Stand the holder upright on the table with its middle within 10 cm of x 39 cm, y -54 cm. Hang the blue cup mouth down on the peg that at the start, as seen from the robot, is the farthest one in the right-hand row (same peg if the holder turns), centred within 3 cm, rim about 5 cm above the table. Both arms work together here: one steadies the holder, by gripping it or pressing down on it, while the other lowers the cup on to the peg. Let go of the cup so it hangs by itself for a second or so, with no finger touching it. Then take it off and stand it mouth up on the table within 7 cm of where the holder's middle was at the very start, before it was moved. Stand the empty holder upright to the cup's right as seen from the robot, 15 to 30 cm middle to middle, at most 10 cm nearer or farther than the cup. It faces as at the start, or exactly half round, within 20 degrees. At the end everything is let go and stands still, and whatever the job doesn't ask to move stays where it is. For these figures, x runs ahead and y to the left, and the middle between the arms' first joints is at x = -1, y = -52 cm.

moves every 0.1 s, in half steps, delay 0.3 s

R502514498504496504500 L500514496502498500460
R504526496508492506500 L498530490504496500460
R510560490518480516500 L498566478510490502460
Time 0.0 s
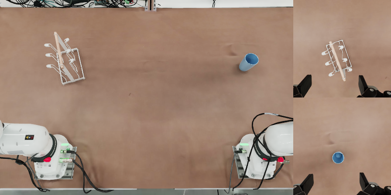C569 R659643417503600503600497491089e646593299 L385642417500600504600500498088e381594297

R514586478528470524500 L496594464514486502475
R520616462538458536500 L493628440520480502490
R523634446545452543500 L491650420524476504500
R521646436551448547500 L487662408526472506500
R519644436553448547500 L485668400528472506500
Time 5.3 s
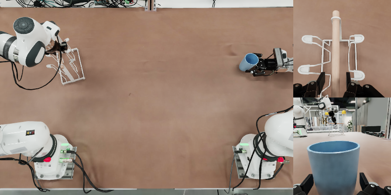C569 R650753403401512507507501600081e679644347 L381721401489594532595500530033e382592287

R504496500500502500460 L500500498500500500484
R504496500500502500460 L500500498500500500484
R502496500500502500460 L500500498500500500484
hold
hold
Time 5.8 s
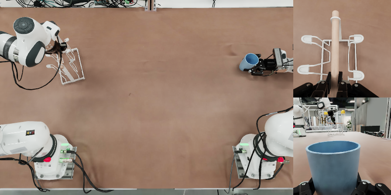C569 R650753403401513508508500600071e680643347 L382721401489594532595500530016e382592287

hold
hold
R498490502 L502488498
R496480502 L504478498
R484452502498500502490 L524462494500502500490
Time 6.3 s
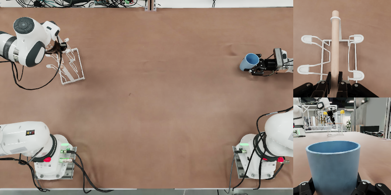C569 R650752403401512509509500600071e680641346 L382721401489594532595500530016e383592286

R472428500494500502490e490438472 L542444490500504500490
R446398497476502504490e474410462 L584436483500508500490
R424378495458504506490 L616430477502510498490
R396378491430506507490 L650442470502512498490
R374386489410508507490 L670456464502512498490
R352408490396512509490 L678470460500514498490
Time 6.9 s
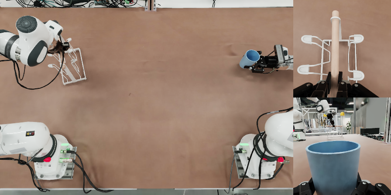C569 R644740404401510508509507599071e677633343 L390717399490594532596501527016e384591283

R338424496388514511490 L680478462500514498490
R330438498384516511490 L678480466498514498490
R332444500380516513490 L678478474498514498490
R334446502380516513490 L682478480498514498490
R338444504380516513490 L688482484498516498490
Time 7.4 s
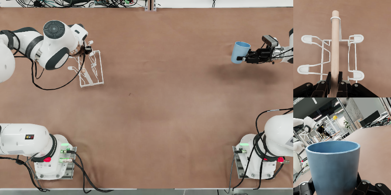C569 R617723400400509503508565575071e665617336 L423715391493594534599501517016e388591278

R340442506380514513490 L692488488498516498490
R340438508380514513490 L694492488496516498490
R340438510382512511490 L698496490494516498490
R338436512382510511490 L700496490494516498490
R338436512382510513490 L696502492494514498490
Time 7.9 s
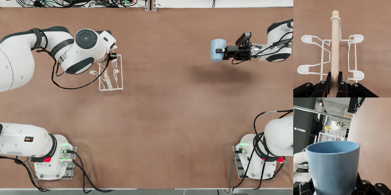C569 R584714397400505502505600507071e652610331 L455712383497593536600501507016e392592281

R336434514380510513490 L692506492494512498490
R338438514380508513490 L668518496494508498490
R338440516380508513490 L648528500494504498490
R342446522380506513490 L608536507494502500490
R344452530382506515490 L578538513
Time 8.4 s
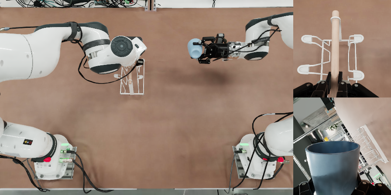C569 R552704394400503501501577436071e641606327 L488713376501593536600500497016e398596296

R350466538394506515490 L548532519
R355478544406506515490 L528522522
R375492549428506513490 L518512520
R391502553448506513490 L516504518
R423506555466508512490 L516502516
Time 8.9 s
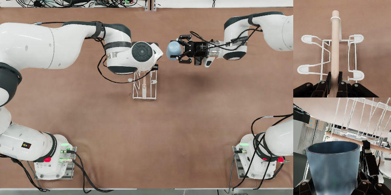C569 R525697391400502500500518402071e633606326 L500721375502594534600500495016e404601308

R445504555478508512490 L516506514
R465500552486510512490 L516506514
R475496550490510510490 L516506514
R479494546490508510490 L514506514
R480492542492508510490 L514506514
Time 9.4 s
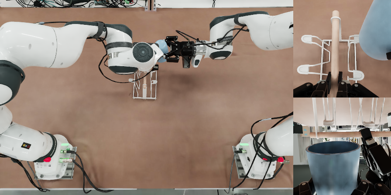C569 R513698392400501500500499400071e629609329 L500721375502594534600500496016e404602310

R480492542492508510490 L514506512
R480492542490508510490 L510506510
R482494536492506508490 L506506504
R486498526496504506490 L502506500
R492500516 L500506496
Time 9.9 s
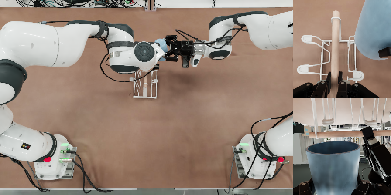C569 R512698395400499502498497400071e629611330 L502721377501594535600500496016e405603311

R498498506 L498506494
L498506494
R504494496 L498506494
R504494496 L498506494
R504494494 L498506494
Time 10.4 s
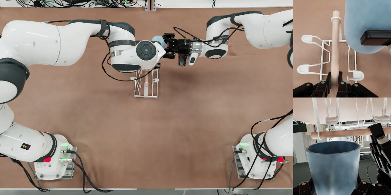C569 R509698398400496504496494400071e628613333 L502721378501594535600500496016e406604312

R504494494 L498506494
R504494494 L498506494
R504496494 L498506494
R504496494 L498506494
R504496494 L498506494
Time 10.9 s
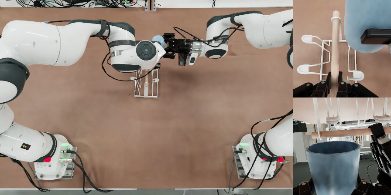C569 R510698398400496504496494400071e628613333 L502721378501594535600500496016e406604312

R504496494 L498506494
R504498494 L498506494
R504500494 L498506494
R502502496 L498506494
L498506494
L498506494
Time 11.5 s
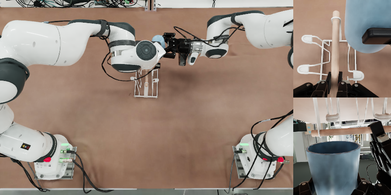C569 R510697398400496504496495400071e628613333 L502721378501594535600500496016e406604312

L498506494
L498506494
R498506504 L498506494
R496512504 L498506494
R492526506498502500490 L498506494
R488540508 L498506494
R486564510 L498506494
R484586512498502500490 L498506494
R486606516 L498506494
R486618518 L498506494
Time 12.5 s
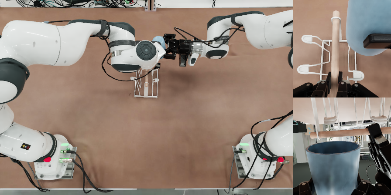C569 R510701397400497504496494400071e627614334 L502721378501594535600500496016e406604312

R486620520 L498506494
R486618520 L498506494
R488606516 L498506494
R488592514 L498506494
R488570512 L498506494
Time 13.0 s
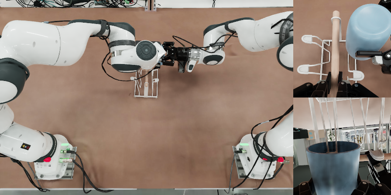C569 R510717397400499506494493400071e626622340 L502721378501594535600500496016e406604312

R488552508 L498506494
R488536506 L498506494
R488526504 L498506494
R488518502502496502518 L498506494
R490516502502496502518 L498506494
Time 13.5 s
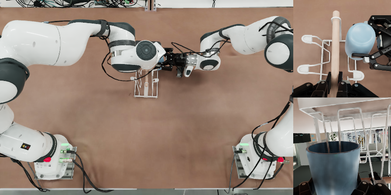C569 R511729398400498507493492401071e624630346 L502721378501594535600500496016e406604312

R490516502502496502518 L498506494
R490516502502496502515 L498506494
R492516502 L498506494
R492518500 L498506494
R494516498 L498506494
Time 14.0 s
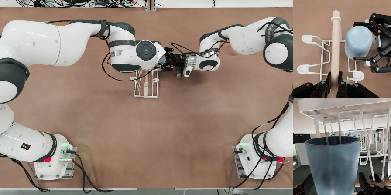C569 R510729398400498507493493401089e624632347 L502721378501594535600500496016e406604312

R496512498 L498506494
R498504498 L498506494
L498506494
R500494498 L498506494
R502492498 L498506494
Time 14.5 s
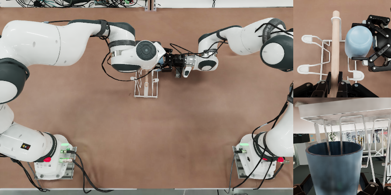C569 R509732398400497506495493400089e623634348 L502721378501594535600500496016e406604312

R510494498 L498506494
R518496498 L498506494
R520496498 L498506494
R518496498 L498506494
R514496496 L498506494
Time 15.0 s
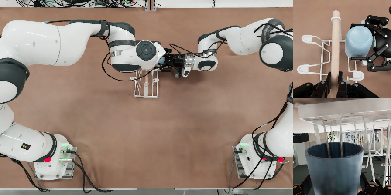C569 R509732398400497505495494400089e624635349 L502721378501594535600500496016e406604312

R510496492 L498506494
R508496492 L498506494
R508496492 L498506494
R508496492 L498506494
R508494494 L498506494
R506494496 L498506494
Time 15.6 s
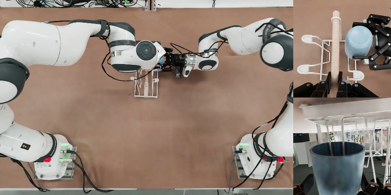C569 R510732399400497505495494400089e624635349 L502721378501594535600500496016e406604312

R504492498 L498506494
R502492498 L498506494
R500494498 L498506494
L498506494
L498506494
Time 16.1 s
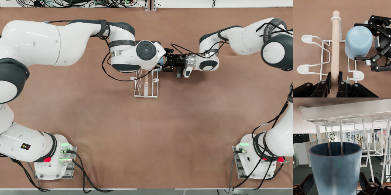C569 R511731398400497505495493400089e625634349 L502721378501594535600500496016e406604312

R500504502 L498506494
R500504502 L498506494
R500504504 L498506494
R500504504 L498506494
R500504504 L498506494
R498504504 L498506494
R498504502 L498506494
R498504502 L498506494
R498504502 L498506494
R498504502 L498506494
R498504502 L498506494
R498502502 L498506494
L498506494
L498506494
L498506494
L498506494
L498506494
R498502502500500502460 L498506494
R498502502500500502460 L498506494
R498502502500500502460 L498506494
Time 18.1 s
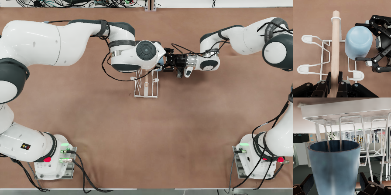C569 R511731398400497505495494400089e625633348 L502721378501594535600500496016e406604312

R498502502500500502460 L498506494
R498502502500500502460 L498506494
R498502502500500502460 L498506494
R498502502500500502460 L498506494
L498506494
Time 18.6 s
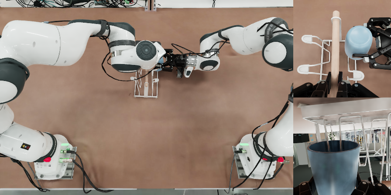C569 R511731398400497505495493400071e625633348 L502721378501594535600500496016e406604312

L498506494
L498506494
L498506494
R502492500 L498506494
R504482498 L498506494
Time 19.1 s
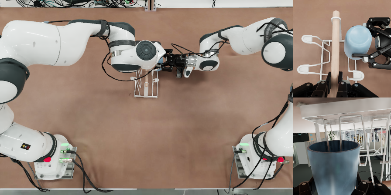C569 R511731398400496505495493400071e625633348 L502721378501594535600500496016e406604312

R506452496 L498506494
R508420494 L498506494
R510372492 L498506494
R516332488 L498506494
R518316482496500494490 L496504494
R522316478496500490490 L496502494
R522348474496502490490 L494486496
R522382474496504492490 L492470496
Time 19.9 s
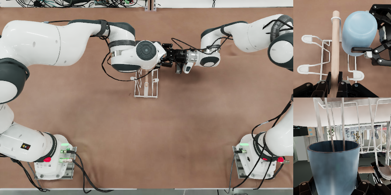C569 R510710400400493504496495400071e627624342 L502721378501594535600500496016e406604312

R522428476502504492490 L470448502498496500490
R520462482508506494490 L450428507498492500490
R518482488530506492490 L408420519500484500490
R516490490550508493490 L370414530502480500490
R516488492576508491490 L330424536504474502490
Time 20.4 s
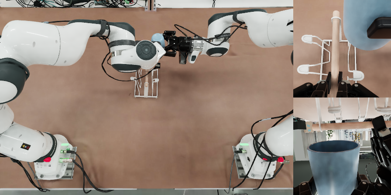C569 R510693398400496503497498400071e629612332 L502721378501594533600500498016e404602311

R514486492594510489490 L304436538506470502490
R514484494606510487490 L292448538508468502490
R512482492612510485490 L294456538508468498490
R508480490614508483490 L306464534508474496490
R502478488616506481490 L318470532508480496490
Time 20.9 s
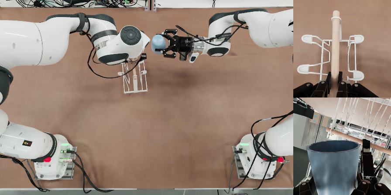C569 R511695399400498505494551414071e629611331 L473715387492595530598502518016e397597302

R488480488616506481490 L350482526508488496490
R474482490616506481490 L378492519508492496490
R452484491616504481490 L418498509508498496490
R436486495618504481490 L448502505508500496490
R424488499618502481490 L468496504510504496490
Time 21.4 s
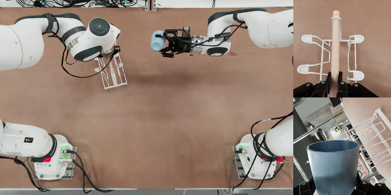C569 R508696398400502507500596473071e626610329 L445719393488595529595503531016e392594295

R416492503616500481490 L478494504510504498490
R414498507616500483490 L480492504508502498490
R410504511616500483490 L482492504508500498490
R410508513616498483490e436526495 L482492504506500498490
R408508515614498481490e434530495 L482492504506500498490
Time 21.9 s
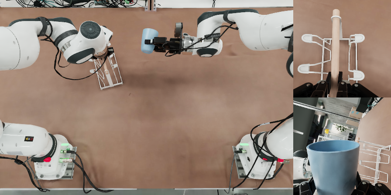C569 R495696396401507509510591541071e620611327 L442721394489595530595502530016e391594295

R410506515612496481490 L482492504506500498528
R410500515610496483490 L482492504506500498528
R424496517592496485490 L484478498506500498528
R438494517578498489490 L486462494506498496517
R460492520552502493490 L490424484502500496505
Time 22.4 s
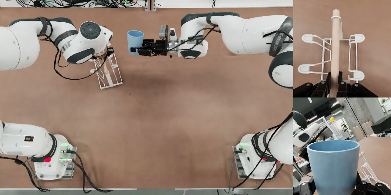C569 R477700395401511511514530594071e609616327 L441721394489595530596502529033e391593294

R476488518534504496490 L494386476498502494500
R490484516518504498490 L498340470492508494500
R496480514508504500490 L500306466486512494500
R498480514504504500490e488492480 L520298478480516492500
R498480510e488490478 L538308488474520488500
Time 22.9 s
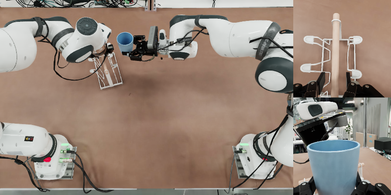C569 R470702396401512512512502599071e604620327 L442713393492596528596500529044e390593289

R496480506 L574350507470522484500
R496474502 L602390521466522482500
R498474502 L620436527466522482500
R504478504 L628470532466520482500
R508484502 L610492525470516484500
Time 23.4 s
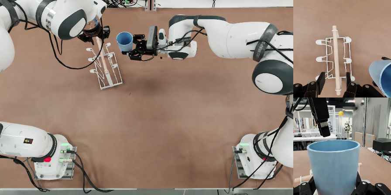C569 R469701397402513513513500599071e602620326 L449679392498599515598499520044e390592283

R508488498 L588500515476514486500
R506494494 L560494505482510488500
R504500492e496492488 L538484494488508490500
R504504490e496494488 L526474488492508490500
R504506492 L520472484494508492500
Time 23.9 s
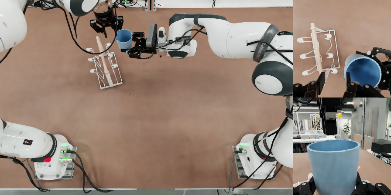C569 R469698399402511514514500599071e601620324 L462680398503600503599497515044e392594296

R504504494 L518474482494506492500
L518476482494506492500
L512480486496506494500
L506486492498504496500
L500492494
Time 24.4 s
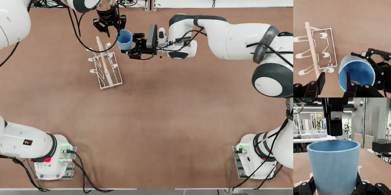C569 R470699397402512514514501599071e601619323 L465679397505600501599495514044e393595299

L496496496
L496498498
L494498498
L494500498
L494500498
